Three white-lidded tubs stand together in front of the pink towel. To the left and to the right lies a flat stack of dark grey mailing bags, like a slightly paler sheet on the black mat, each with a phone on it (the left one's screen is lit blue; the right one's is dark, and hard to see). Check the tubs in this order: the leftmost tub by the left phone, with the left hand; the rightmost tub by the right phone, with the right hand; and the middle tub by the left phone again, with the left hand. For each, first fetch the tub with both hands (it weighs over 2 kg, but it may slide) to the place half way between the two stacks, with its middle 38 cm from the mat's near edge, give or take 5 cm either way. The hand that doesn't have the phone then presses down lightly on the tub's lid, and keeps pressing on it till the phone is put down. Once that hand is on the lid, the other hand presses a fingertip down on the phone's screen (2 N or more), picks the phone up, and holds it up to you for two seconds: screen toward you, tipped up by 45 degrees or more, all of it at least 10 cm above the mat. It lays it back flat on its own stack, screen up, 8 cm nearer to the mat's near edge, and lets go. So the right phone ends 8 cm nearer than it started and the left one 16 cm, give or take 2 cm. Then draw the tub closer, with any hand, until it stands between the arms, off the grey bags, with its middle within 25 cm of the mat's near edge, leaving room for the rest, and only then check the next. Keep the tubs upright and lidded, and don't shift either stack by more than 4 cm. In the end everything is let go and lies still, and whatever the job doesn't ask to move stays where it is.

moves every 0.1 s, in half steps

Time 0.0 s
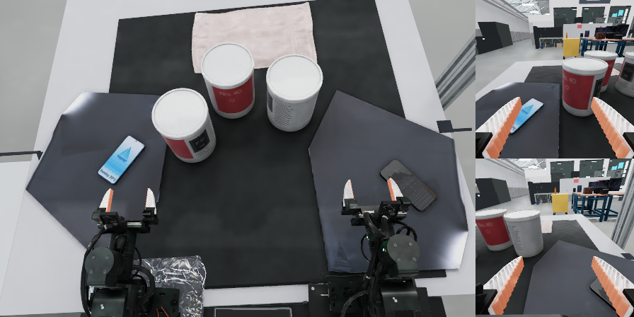C568 R565690307495510599600505504091 L423685305500505600600502499090

R484504505498496499500 L498504508496500496500
R467508513498492499500 L496508516491502491500
R447516521496488498500 L494518530480504481500
R443526525493488496500 L491522540472506475500
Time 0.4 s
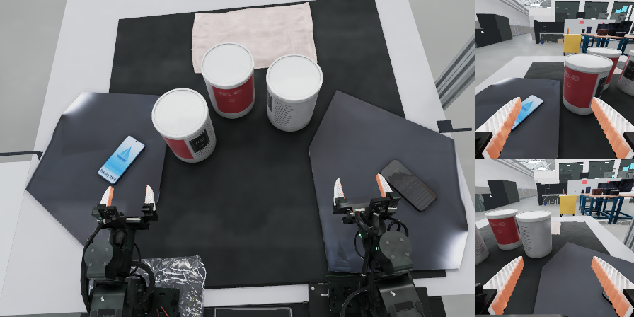C568 R557690309486509599599504513091 L421689309500512599600497501090

R445532526489490495500 L494518548470508467500
R449532526489492495500 L498504553471510463500
R450528524492492494500 L496504561470512458500
R448526523492490494500 L495504567468512453500
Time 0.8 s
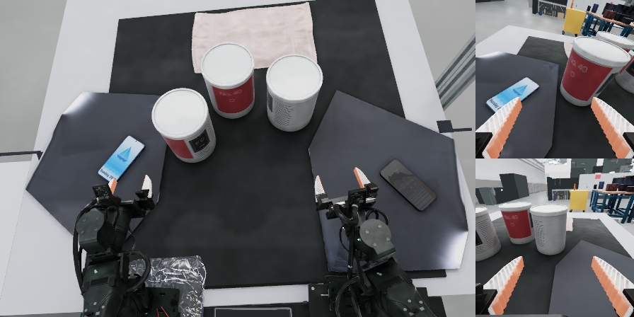C568 R547694314477514596597503522091 L418695317505534594598479502090

R443524525494488495500 L495506576465512449500
R435516528496486496500 L496506579465512449500
R422512535496484496500 L495510580463512448500
R411502543499482497500 L495512580462510445500
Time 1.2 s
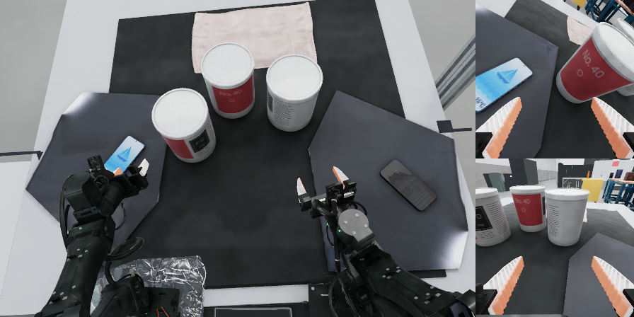C568 R536702317468523592595501532091 L415702329519555581589456509090

R395496553501476498500 L495508585464510446500
R383504555499472497500 L495506587464510446500
R369506555499468497500 L495506589463510448500
R360506553499464497500 L496506592465508449500
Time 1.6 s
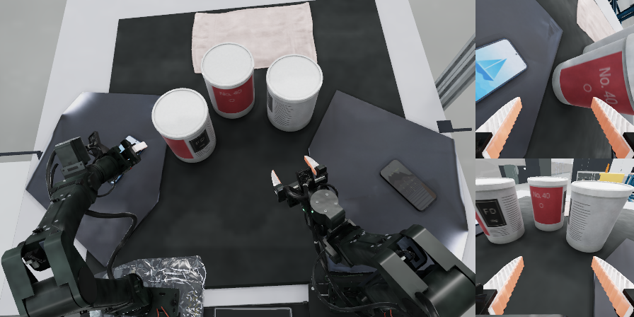C568 R521706325460527587591500542091 L414707341536566565576439520090

R356506551499462497500 L499504596467508450500
R356508551499460497500 L502506595467506450500
R355514548497458496500 L507504593471506452500
R354516546496458498500 L511504590471504454500
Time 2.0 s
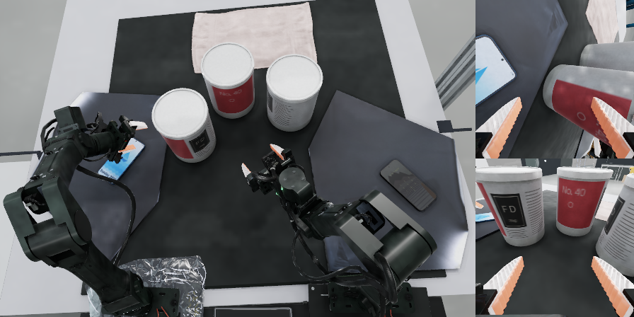C568 R498711336444533576580499559091 L413712356557569545558428537090

R359512541498460499500 L522500581474504458500
R368510537498462499500 L532500574477504462500
R383506529498464499500 L543498562479504465500
R394504525500468500500 L555498555481506466500
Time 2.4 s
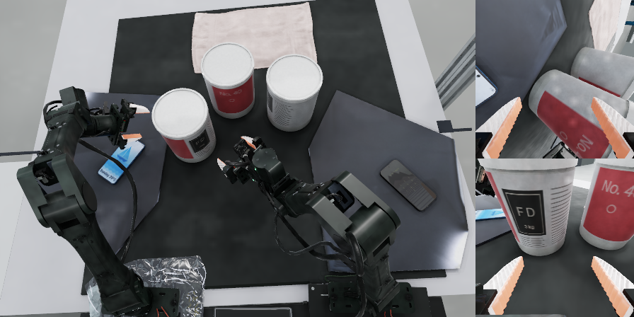C568 R480716343433538564570501572091 L416714367569564534545425549090

R410500520502472501500 L558500540482504469500
R421500514502476501500 L555500534485504472500
R440498508502480501500 L545498522487502478500
R453494504501484503500 L535498520491502482500
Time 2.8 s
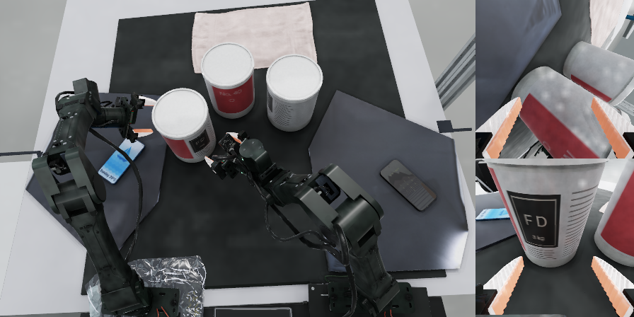C568 R471717346428539557563501578091 L423714371576559528538425554090

R464492500501488503500 L523500512496500487500
R471492499503492504500 L515502510498500490500
R476492499504494502500 L513504506497500492500
R479494498504494502500 L511504505499502493500
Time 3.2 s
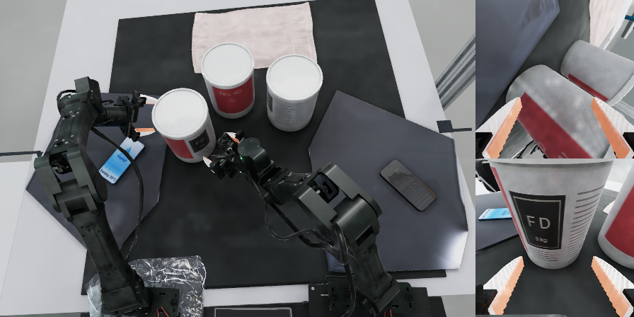C568 R470718346427539556561502579091 L424713372577558527536425556090

R478490500504494502500 L511504505499502493500
R478492500504494502500 L511504505499502493500
R482492500 L511504505
R490498497 L507502504
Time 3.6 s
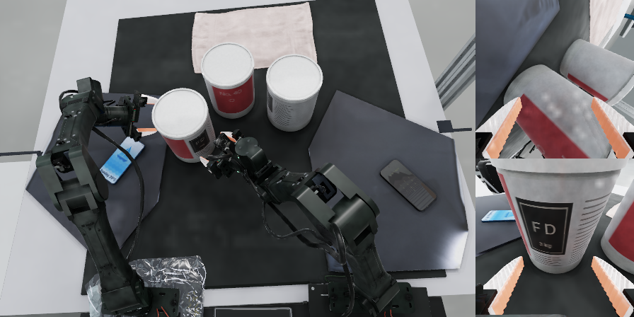C568 R468717346426538555560501580091 L425714372578556526535425556090

R496498500 L504498502
hold
hold
hold
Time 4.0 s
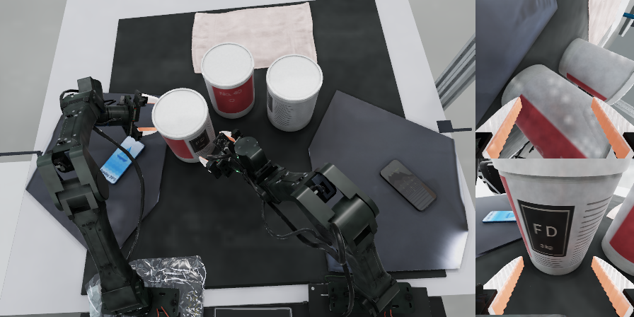C568 R467716346425537555559501581091 L426714372579555526534424555090

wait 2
R483506516 L520508501
R468510533 L540514500
R467508530 L547516488
R479504521 L542506474491500500500
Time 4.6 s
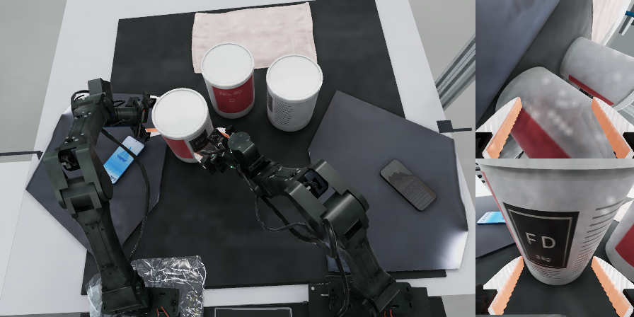C568 R462718350425538554559501581091 L431719373580555525535425556090

R482486513503500504500 L532484471493500496500
R481474511505500507500 L532470471496502496500
R478464509509498509500 L542466465492506489500
R473454509512498513500 L553466462489510486500
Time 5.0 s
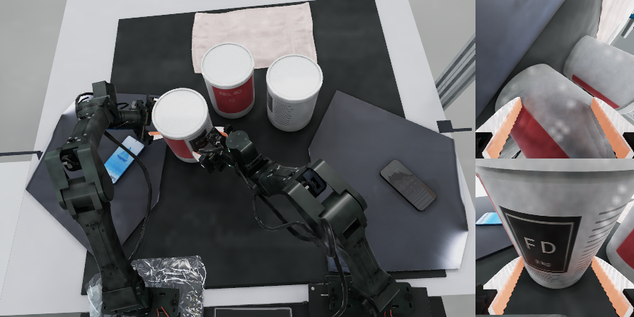C568 R462718351425538554559501581091 L432720372579556525534426559090

R481454506512498513500 L562464457490510484500
R489456504512498513500 L572464454493512483500
R501456498512498513500 L589464446494514481500
R514458494510498512500 L605464438492518480500
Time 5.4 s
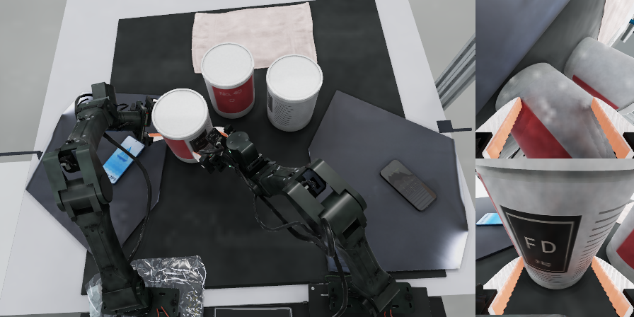C568 R462718351425537554559500581091 L432720371578557526532428561090

R533458487509500509500 L628464428493522479500
R548456484507500508500 L647462421492524476500
R567456478508500506500 L664464414494528477500
R573456474508498506500 L672462412495528475500
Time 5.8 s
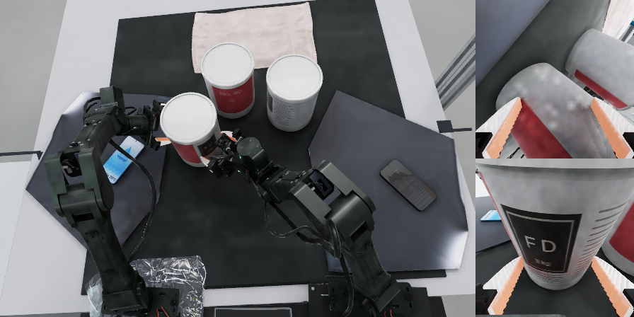C568 R468718347424536555559500581091 L438720367577558526532429563091

R577456471508498506500 L677462405495528475500
R578456470510498507500 L677462401492530476500
R579454468510496507500 L675460395492530476500
R580454471510496507500 L672460394492532476500
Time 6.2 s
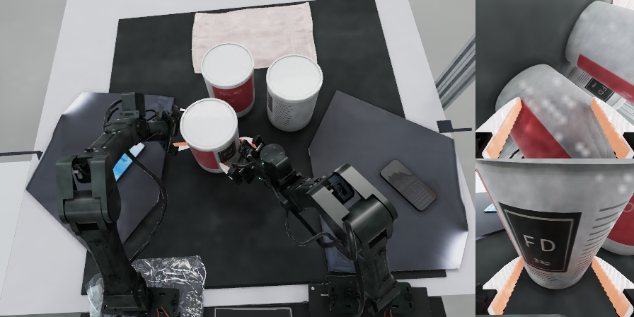C568 R481718342425537555559500581091 L452720362577558527533428561091

R569452474510496507500 L660460395492532476500
R556452477512496508500 L648460397492532476500
R543452486512498508500 L632462403492532476500
R532450489513498509500 L621462406494534477500
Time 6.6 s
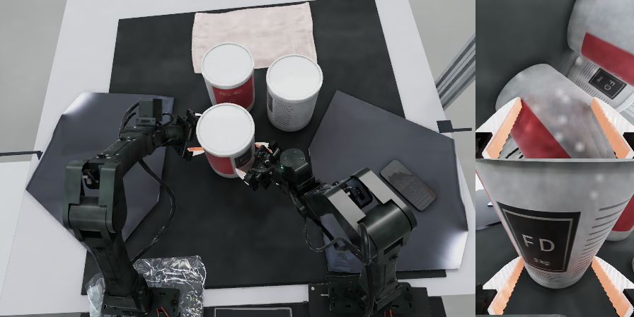C568 R493719337425538554559501581091 L464720357577559526533429562091

R516450495513498509500 L606462412495534475500
R507450499513498509500 L595462418495534475500
R501450503512498508500 L589462420495534475500
R501450503512498508500 L589462420495534475500
R501450503513498509500 L589460421495534475500
R499450502513498509500 L589460420495534475500
R499450502512498508500 L589460421495534475500
R501450503512498508500 L589460420495534475500
R504460500510498507500 L558462446501528480500
R509470496506500505500 L530464472505522485500
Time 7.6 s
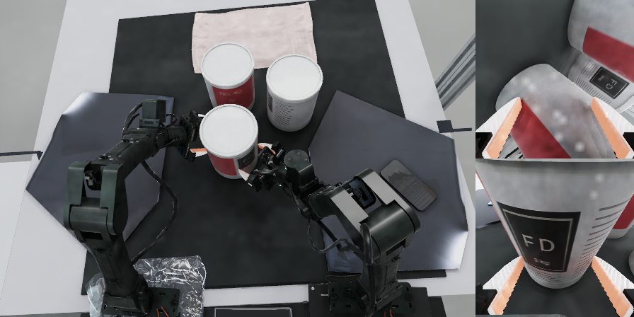C568 R495719336425537554559501581091 L465720356576559526533430563091

R513480491501500503500 L501464498512516490500
R517488488497502501500 L475466523520508496500
R524474479496504498500 L469474522520512501500
R530458472495508497500 L462486513514514507500
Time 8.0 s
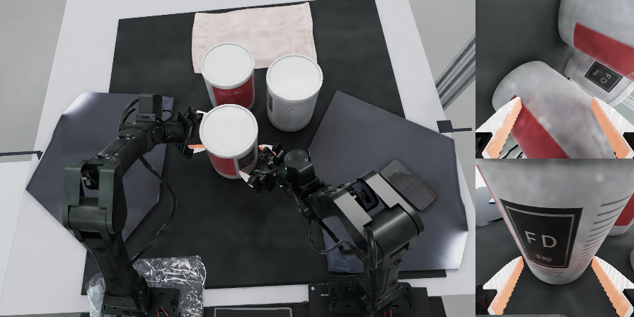C568 R495719335425540553559502581091 L465716358579557524535427559091

R536428464496514496500 L445496508515522514500
R538412463495518493500 L434496507521528521500
R536406464495522493488 L423496511528536525493
R532408471496524496488 L419496511532540530493
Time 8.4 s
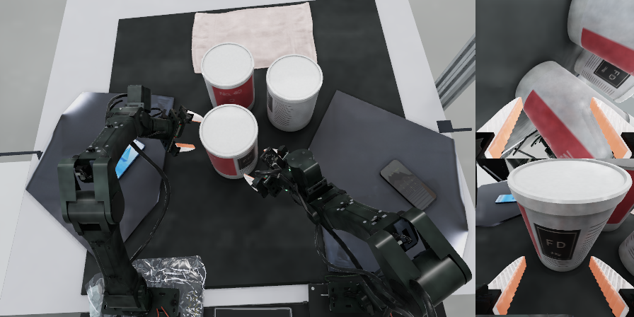C568 R500707327431550552562504579082 L455715357576564512548432555086

R524408483494526495486 L410504511536546536487
R513396497496528496491 L402510504536550540490
R496380516498532495485 L393516500537556543486
R488378528498534495489 L386520495535560547490
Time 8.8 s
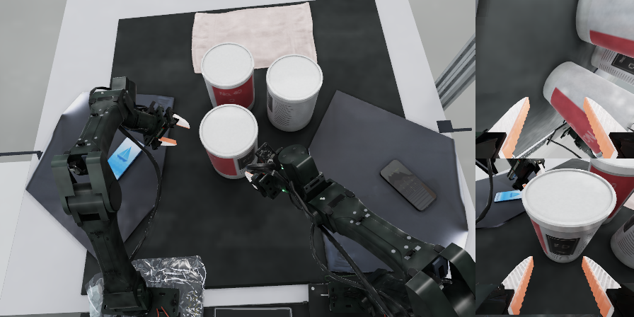C568 R500697323439559552567505574065 L445714356569572504566435539070

R479392546496536494483 L384524491534562548486
R472406560495538493487 L381526487531564549490
R465442574491538491487 L381528483529564550486
R461468581490538488493 L377528481526564551490
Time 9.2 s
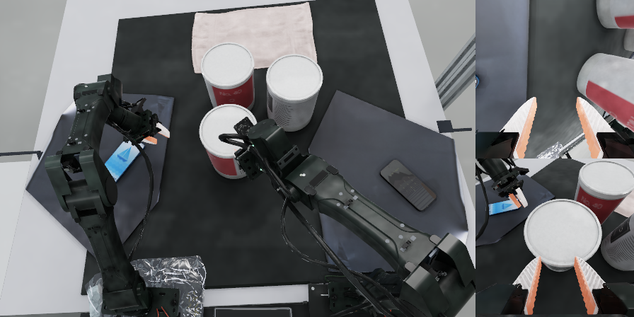C568 R492682329450567555576504565044 L430716355553585497585448509052

R458490589488536487500 L377526477521562551490
R455502589490536488500 L376522476519562552494
R462514580493532492500 L377520474516562553500
R471520566496528494500 L376516471516562553500
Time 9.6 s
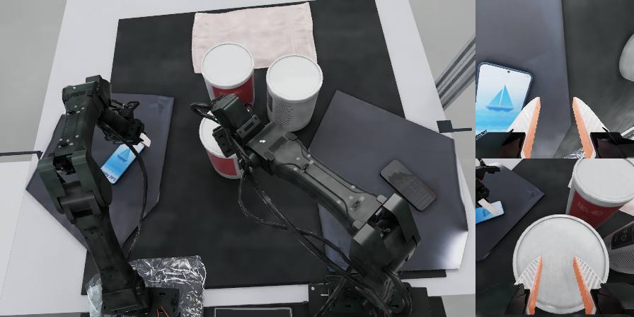C568 R482685343465577554585502553041 L413721352528596494593471476042

R489520544499522497500 L386512470513556549500
R500520527502516501500 L394498465511552546500
R507520517504512502500 L411484471512544539500
R507522517505510503500 L425478476510536534500
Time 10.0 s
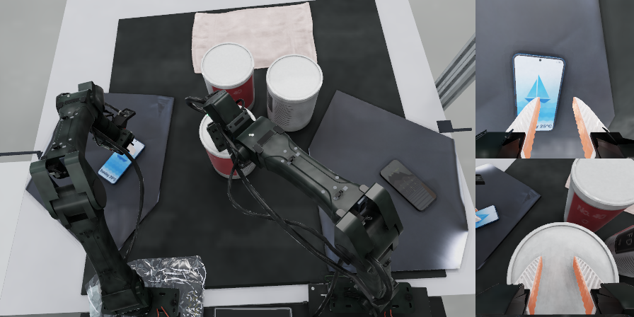C568 R479687348466576555587502550041 L400725349509599496588490453042

R512536513501510498500 L442480478507526526500
R517550506498510495500 L453482479504520520500
R517542506498510495500 L463482479502512514500
R519532503498508495500 L470480483503508513500
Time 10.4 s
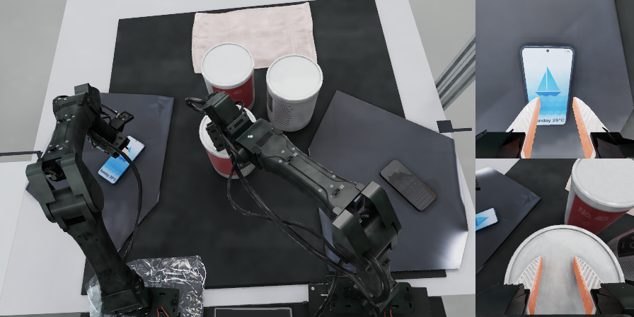C568 R478689349465575556587503550041 L397725348504600496584495445042

R520532501496508494500 L476478486504504511500
R520532501496508494500 L478476487504502509500
R520530501496508494500 L479476487503502508500
R520530501496508494500 L479478487503502508500
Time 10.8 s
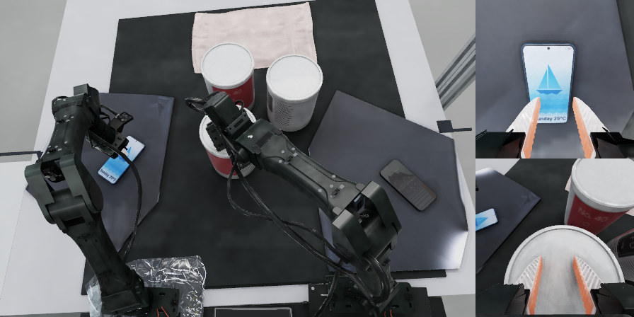C568 R478689349466575557587502549041 L396724348502600497583497444042

R520530501496508494500 L482482491503500508500
R519530498496506494500 L490490493
R519530498495506493500 L496498496
R517530497495504493500
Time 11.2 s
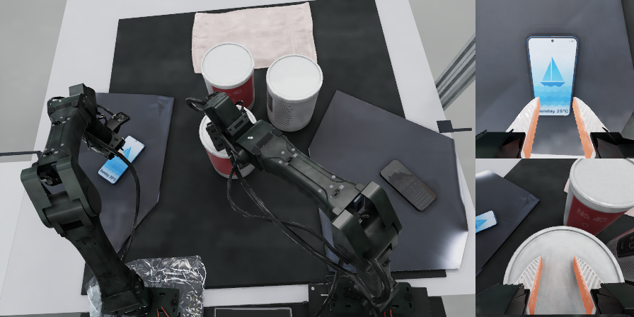C568 R478689349466574558587503548041 L394722346499600498583500444042

R517528497495504493500
R517530497495504493500
R517530497495504493500
R517530497493504492500 L496516504501502498500
R517530497493504492500 L491532509
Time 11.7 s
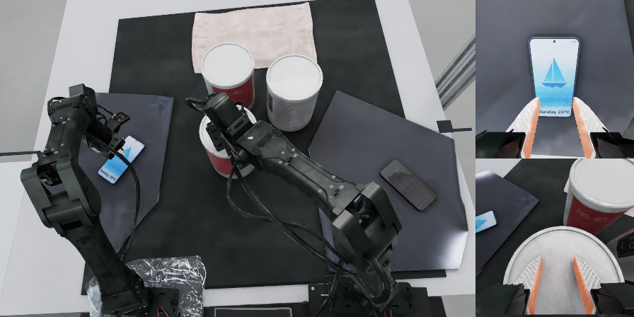C568 R478689349466574558588502548041 L394723347499600499583501444042

R515528496494504495500 L494546504
R514526498494504495500 L499562497495502497500
R515530496493504492500 L504568491490502497500
R515528496493504492500 L505568489488502496500
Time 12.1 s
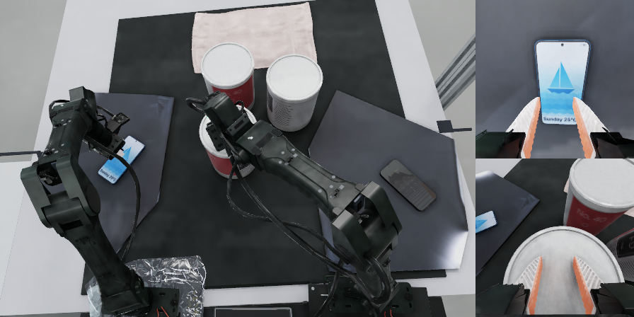C568 R478689349466574558588503548041 L392727349497600503583504444042

R514526498494504495500 L506568487488502496500
R516526499494504495500 L505566489490500497500
R514528498494504495500 L507554490491500496500
R515528496495504493500 L508544488489500495500
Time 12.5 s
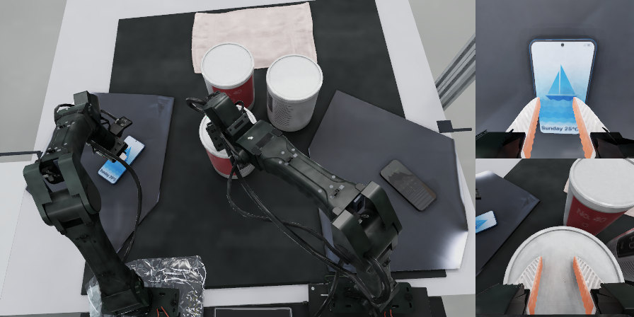C568 R478689349466574558588503548041 L392731349498600502582503443042

R515528496495504493500 L507536490491500496500
R515530496493504492500 L506536492490500497500
R517528497493504492500 L505536489490500497500
R517528497495504493500 L504534491490500497500
R514526498494504495500 L505526494493500496500
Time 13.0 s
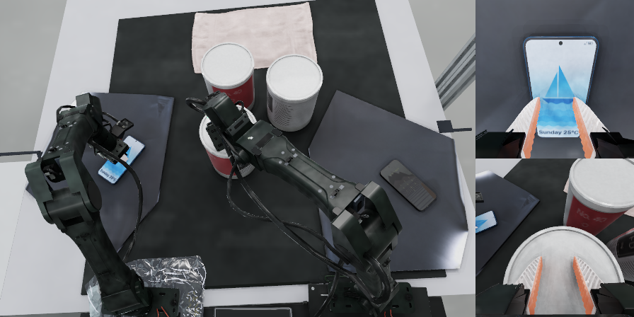C568 R478689349466574558588503548041 L392734348498600500582501443042

R517528497495504493500 L504516496
R517528497495504493500 L504516497
R517530497493504492500 L504498497
R517530497493504492500 L504480497
R517528497495504493500 L503480499498500499531
R514526498494504495500 L500482509502500501531
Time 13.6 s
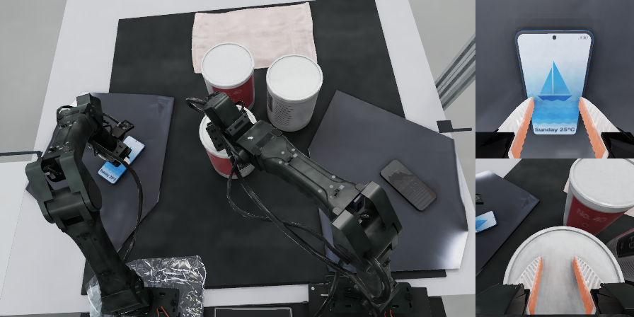C568 R478689349466574558588503548041 L393734346499600496582499443058

R515528496495504493500 L497482514505500503514
R515528496495504493500 L497482514
R517530497493504492500 L497482514
R517530497493504492500 L500482513
R517528497495504493500 L500486513504500500519
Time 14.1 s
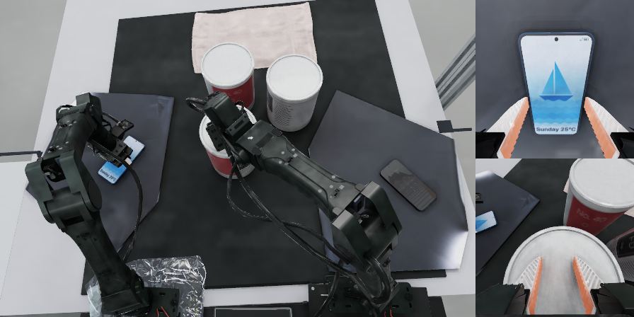C568 R478689349466574558588503548041 L392733347499600497582499443077

R514526498494504495500 L500492509504500500519
R517528497493504492500 L502504505502500501509
R515528496493504492500 L501516503
R514526498494504495500 L502524501
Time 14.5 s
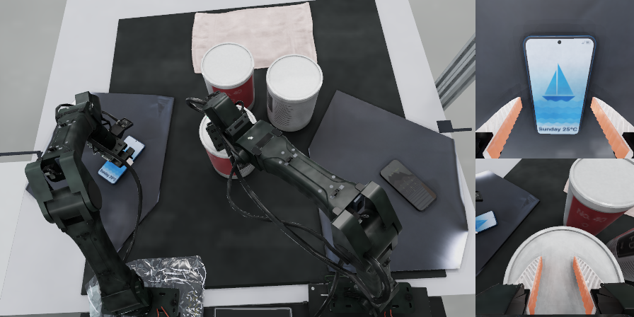C568 R478689349466574558588503548041 L392732348499600498582500443090

R514526498494504495500 L504534497
R514526498494504495500 L504530493
R515528496495504493500 L506524487
R515528496495504493500 L507524486
R515528496495504493500 L507524486
R517528497493504492500 L507524486
R517530497493504492500 L507522486
R516528499495504493500 L505522485
R516526499494504495500 L505522485
R517528497495504493500 L505522485
R515528496495504493500 L505522485
R515528496493504492500 L505496485
R517528497493504492500 L505468485
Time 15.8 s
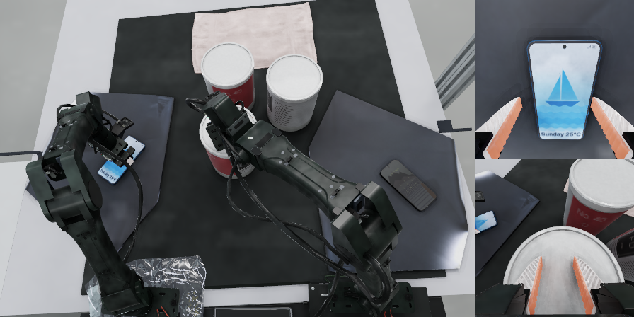C568 R478689349466574558588503548041 L392734348499600499582500443090

R516528499494504495500 L505446489
R516526499494504495500 L501424503
R515528496495504493500 L497418519510500503500
R513528496495504493500 L497422519513502502500
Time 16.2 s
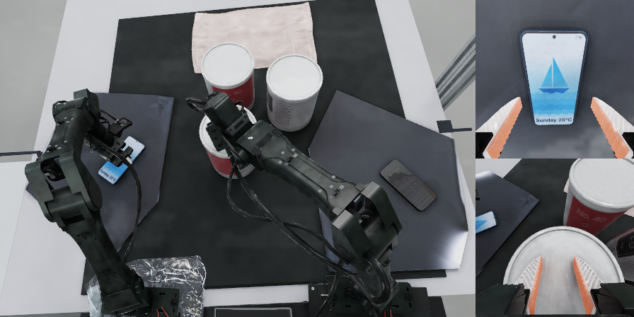C568 R478689349466574558588503548041 L393729346500600493582496444090

R515528496493504492500 L498436517513502502500
R517530497493504492500 L496446516513502504500
R516526499494504495500 L497452514512500504500
R516526499494504495500 L498454513512500504500
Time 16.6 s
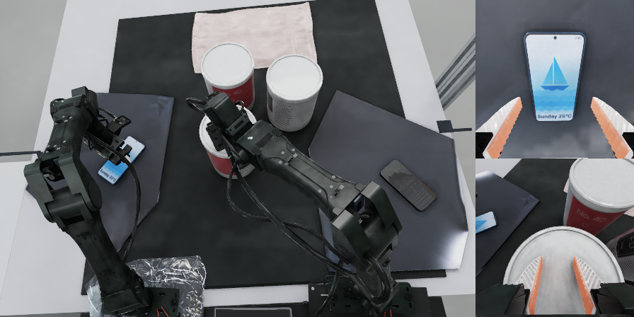C568 R478689349466574558588503548041 L393727346500600493582496444090

R515528496495504493500 L498456513512500504500
R513528496495504493500 L498456513512500504500
R515528496493504492500 L499462511510500503500
R517528497493504492500 L499476506506500501500
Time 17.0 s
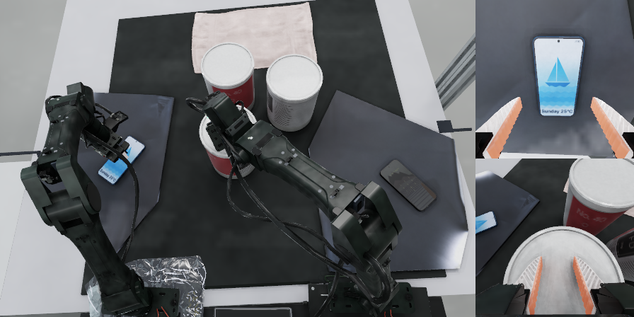C568 R478689349466574558588503548041 L392722348499600498582500443090

R516526499494504495500 L499492502
R516526499494504495500
R514528498495504493500
R515528496495504493500
R515528496495504493500
R517530497493504492500
R517528497493504492500 L500504500
R517528497495504493500 L500504500
R514526498494504495500 L501504498
R517528497495504493500 L501504498
R517528497495504493500 L501504498
R517528497493504492500 L501504498
R517530497493504492500 L501504498
R515528496494504495500 L501504498
R514526498494504495500 L501504498
R515528496493504492500 L501504498
R515528496493504492500 L501504498
R514526498494504495500 L504526496
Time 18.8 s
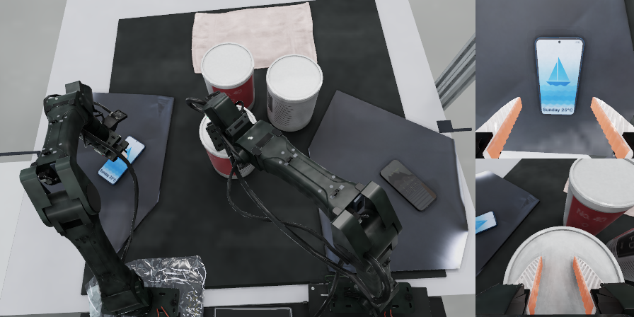C568 R478689349466574558588503548041 L392721348498600499582501443090

R516526499494504495500 L506548492
R514526498494504495500 L508562488
R515528496495504493500 L509560487
R515528496495502493500 L508554488
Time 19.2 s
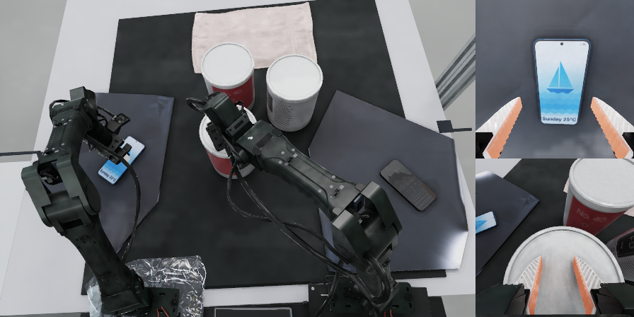C568 R478689349466574558588503548041 L392726348498600501582502443090

R515528496495504493500 L507554486492500498500
R515530496493504492500 L507552486492500498500
R517530497493504492500 L507550486492500498500
R517528497495504493500 L507548486492500498500
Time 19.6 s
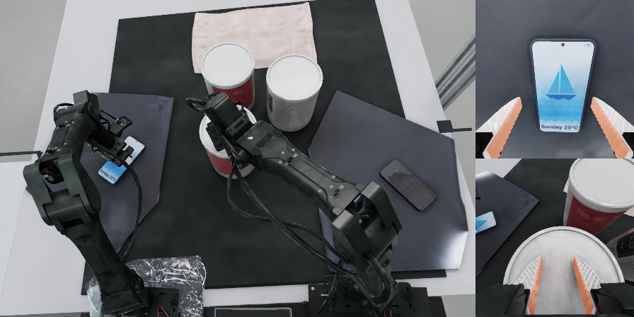C568 R478689349466574558588503548041 L392731348498600501582503443090

R516526499494504495500 L507550486492500498500
R517528497493504492500 L507544486492500498500
R515528496493504492500 L508536484492500498500
R514526498494504495500 L507530486492500498500
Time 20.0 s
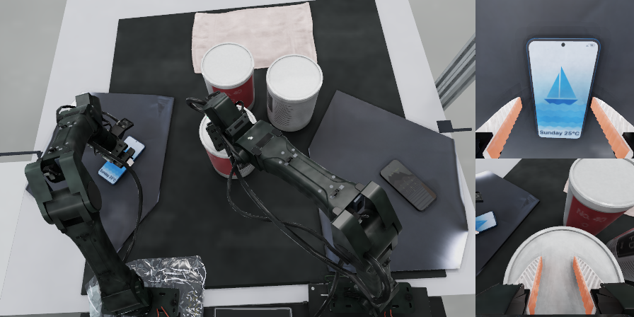C568 R478689349466574558588503548041 L392733348498600501582502443090

R514526498494504495500 L507526486494500499500
R514526498494504495500 L506526487494500499500
R515528496495504493500 L506526487494500499500
R515528496495502493500 L504520488494500499500
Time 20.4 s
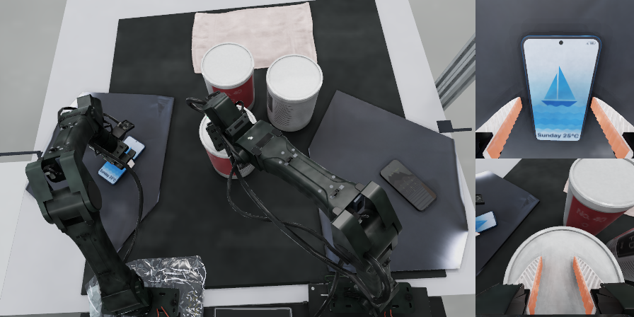C568 R478689349466574558588503548041 L392735347498600500582501443090

R515528496493504492500 L502514492
R517528497493504492500 L502506496
R514528498494504495500 L501504498
R514526498494504495500 L501504498
R515528496495504493500 L501504498
R515528496495504493500 L501504498
R517528497493504492500 L501504498
R517530497493504492500 L501504498
R516526499494504495500 L501504498
R514526498494504495500 L501504498
R515528496495504493500 L501504498
R515528496495502493500 L501504498498500499494
R515528496493504492500 L503504499498500499494
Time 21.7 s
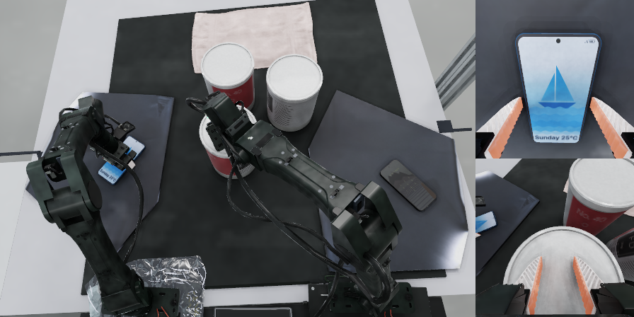C568 R478689349466574558588503548041 L393736347499600498582500443086

R515530496493504492500 L501504498500500500488
R514526498494504495500 L500504500500500500488
R516526499494504495500 L498504499500500500488
R514528498495504493500 L498504499500500500488
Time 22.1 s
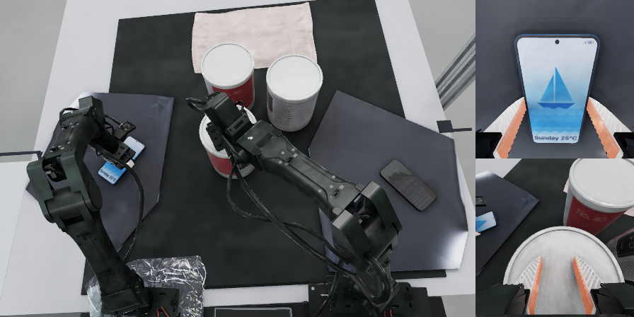C568 R478689349466574558588503548041 L393736347499600498582500443077

R515528496495502493500 L498504499500500500494
R515528496495504493500 L498504499500500500494
R517530497493504492500 L498498499500500500494
R517530497493504492500 L498492499500500500504
R517528497495504493500 L498470499
R514526498494504495500 L497448501
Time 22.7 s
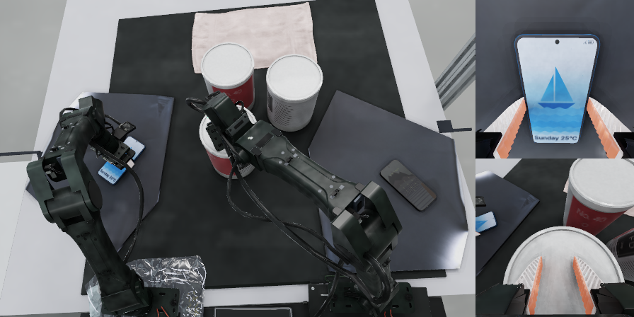C568 R478689349466574558588503548041 L393736347499600498582500443077

R517528497493504492500 L497414501523500507500
R515528496493504492500 L496384513551500514500
R514526498494504495500 L495350511569500519500
R514526498494504495500 L495324515579500522500
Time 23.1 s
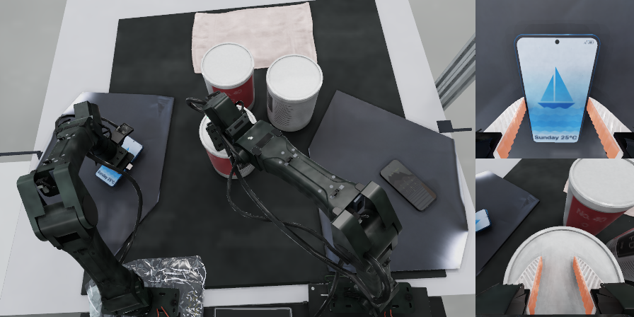C568 R478689349466574558588503548041 L394730344496599510582509444077

R514526498494504495500 L495326511580500522500
R515528496495502493500 L496340500577498521500
R515528496495502493500 L496350494574498522500
R515530496493502492500 L496350494577498521500
